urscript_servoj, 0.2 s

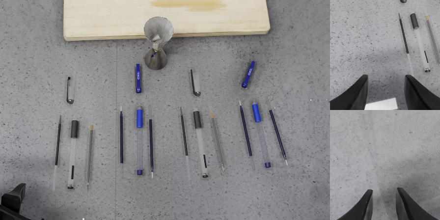R joints -36 61 -40 20 38 -30, 252 -414 85, 58 -19 -79, -30 -95 1, 25. L joints -30 56 -37 11 41 -24, 237 197 82, 56 -16 -81, -21 -98 4, 37. Camera 154 5 718, 30 -6 -95, -2 -100 6
servoj([-0.6325, 1.0569, -0.7030, 0.3467, 0.6687, -0.5224]) # right
rq_move(192) # right
servoj([-0.5175, 0.9859, -0.6533, 0.1928, 0.7127, -0.4235]) # left
rq_move(161) # left

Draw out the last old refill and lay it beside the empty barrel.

rq_move(188) # right
servoj([-0.4947, 0.9817, -0.6515, 0.2146, 0.6748, -0.3691]) # left
rq_move(157) # left
